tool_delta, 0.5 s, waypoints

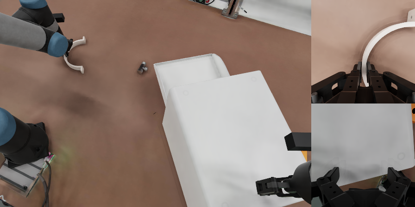R 275 510 33, 1 100 -3, 100 -1 -2, 85. L -418 802 638, 0 100 0, 100 0 9, 8. Camera 832, 0 90 43, 100 0 0

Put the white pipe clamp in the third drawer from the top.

R500500500 L499501468500500500492
